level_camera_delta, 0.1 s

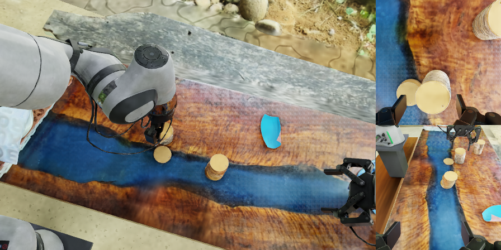R 318 786 191, -74 65 18, 24 1 97, 89. L -72 901 402, 0 100 -1, 44 1 90, 74. Camera 978, 0 91 42, 100 0 0

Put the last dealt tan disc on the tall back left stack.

R499498501501501501501 L530481483500500500499
